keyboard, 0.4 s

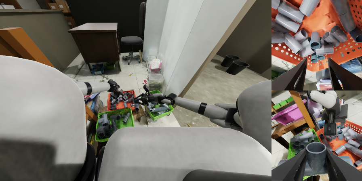R 9 480 357, -97 24 3, 11 36 93, 38. L -182 577 462, -23 96 14, -50 0 -87, 44. Base. Camera 700, 1 72 69, 100 -1 0

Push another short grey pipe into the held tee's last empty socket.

R> x38 L> a2 f7 w4 q1 j1
